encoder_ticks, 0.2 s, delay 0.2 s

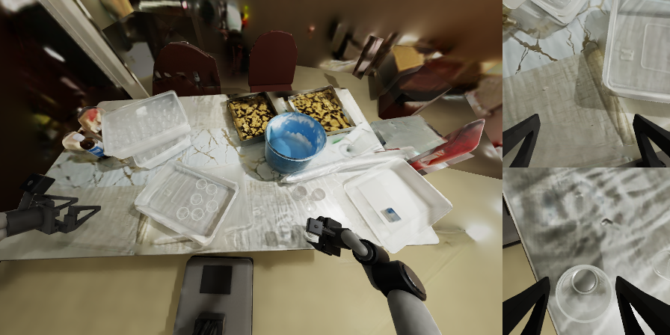R joints 2 73 -10 -77 10 -18 -65, 396 -461 40, 13 44 -89, 95 -30 -1, 61. L joints 15 39 24 -146 31 89 -18, 452 285 187, 51 -14 -85, -26 -97 0, 89. Torso joints 669. Base. Camera 371 -246 621, 45 3 -89, 3 -100 -2
2072,2880,1940,1171,2158,1844,1312,61,2218,2493,2320,385,2395,3062,1838,89,669,0,0,2048

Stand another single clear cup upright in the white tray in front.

2070,2875,1941,1175,2153,1841,1311,56,2218,2493,2320,385,2395,3062,1838,90,669,0,0,2048
